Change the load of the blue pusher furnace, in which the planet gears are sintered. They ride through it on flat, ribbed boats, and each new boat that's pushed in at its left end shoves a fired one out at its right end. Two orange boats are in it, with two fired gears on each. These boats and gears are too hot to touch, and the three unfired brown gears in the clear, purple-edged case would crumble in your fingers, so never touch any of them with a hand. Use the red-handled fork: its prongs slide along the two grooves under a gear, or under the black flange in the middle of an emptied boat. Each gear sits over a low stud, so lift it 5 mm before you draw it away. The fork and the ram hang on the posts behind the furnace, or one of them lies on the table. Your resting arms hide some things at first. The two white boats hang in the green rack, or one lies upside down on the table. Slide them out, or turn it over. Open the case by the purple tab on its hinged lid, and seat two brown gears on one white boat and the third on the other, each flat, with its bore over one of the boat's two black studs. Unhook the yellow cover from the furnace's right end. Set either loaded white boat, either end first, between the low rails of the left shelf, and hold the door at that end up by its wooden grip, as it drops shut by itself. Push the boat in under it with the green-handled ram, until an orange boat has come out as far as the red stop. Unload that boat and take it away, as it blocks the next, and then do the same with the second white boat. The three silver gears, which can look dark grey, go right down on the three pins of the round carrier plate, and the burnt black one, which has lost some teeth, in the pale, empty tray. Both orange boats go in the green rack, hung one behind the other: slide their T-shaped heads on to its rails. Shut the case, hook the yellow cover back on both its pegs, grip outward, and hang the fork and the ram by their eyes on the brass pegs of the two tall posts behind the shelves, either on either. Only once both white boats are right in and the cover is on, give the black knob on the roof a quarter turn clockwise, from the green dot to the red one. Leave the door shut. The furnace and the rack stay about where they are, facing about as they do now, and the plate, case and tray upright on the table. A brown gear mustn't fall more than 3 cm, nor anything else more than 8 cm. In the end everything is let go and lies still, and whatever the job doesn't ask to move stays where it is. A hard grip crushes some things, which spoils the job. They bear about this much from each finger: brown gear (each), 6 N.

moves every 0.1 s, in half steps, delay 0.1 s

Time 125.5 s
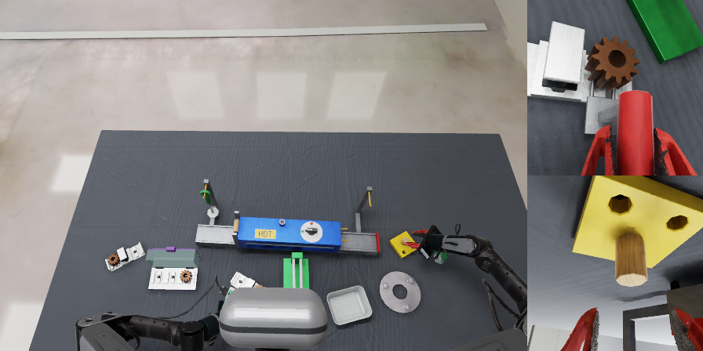C561 R622799349455582536437500422042 L484800293559569542578462451019

L495516497
L495510495
L495508497
L493508496
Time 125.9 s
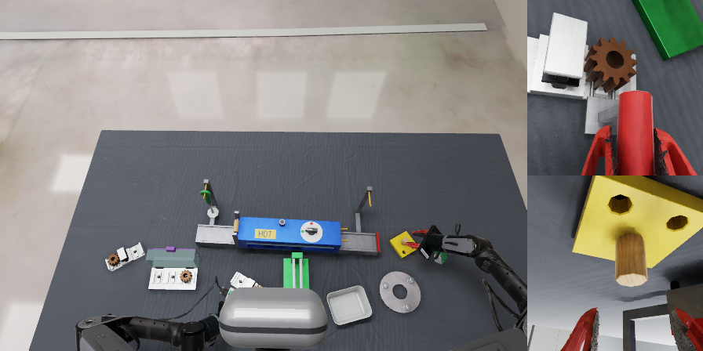C561 R622799349455582536437500422042 L484801293560569542578461451019

L492506490
L489504485
L487504478
L483502476
L482504473
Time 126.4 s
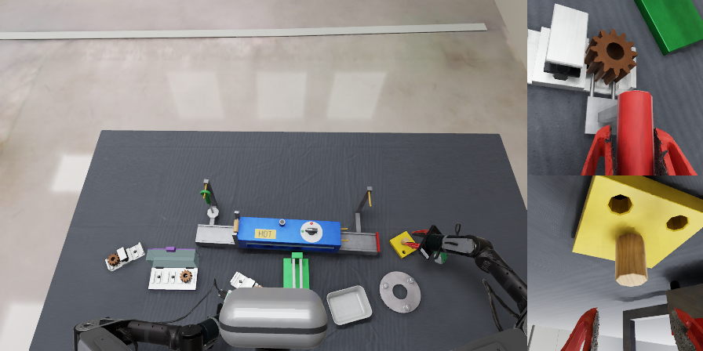C561 R622799349455582536437500422042 L482801290559569542579462451019

L482504473
L482504473
L482504471
L482504471
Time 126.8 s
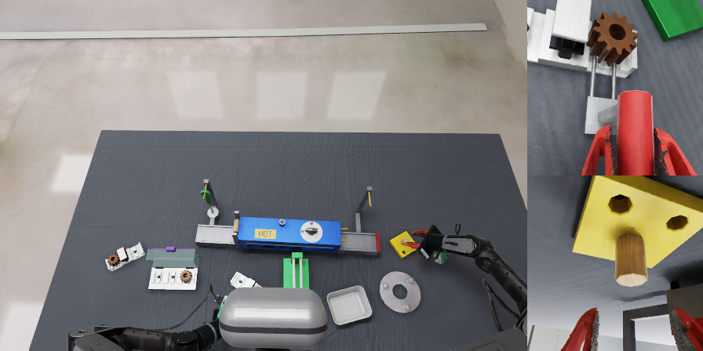C561 R622799349455582536437500422042 L480801287559569542579462451019

L482504471
L484494474
L485486478
L490478490
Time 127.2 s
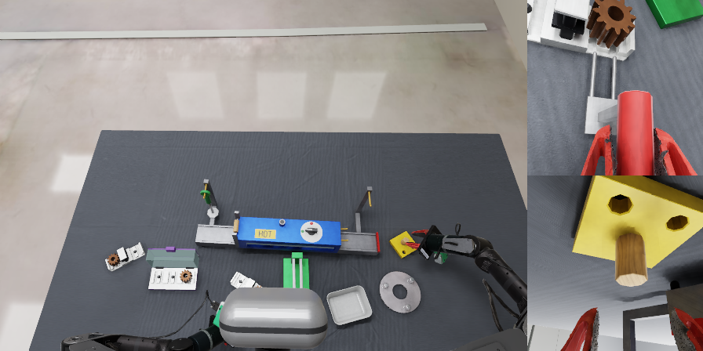C561 R622799349455582536437500422042 L477799282560568542578461451019

L493474496
L499472498
L500470502
L500470502
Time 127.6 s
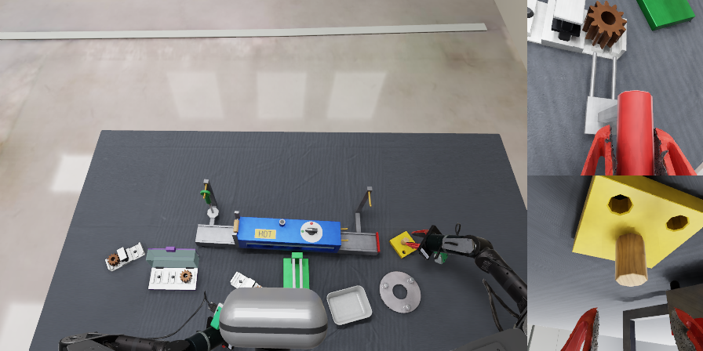C561 R622799349455582536437500422042 L476794281559569542579462452019

L500470502
L500482502
L500492502
hold
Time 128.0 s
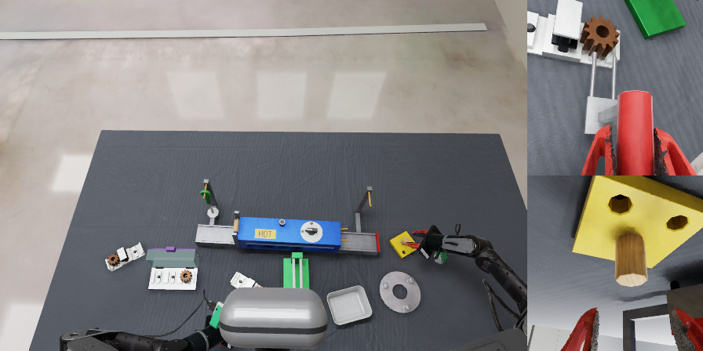C561 R622799349455582536437500422042 L476790281559569542579462451019

hold
hold
hold
hold
hold
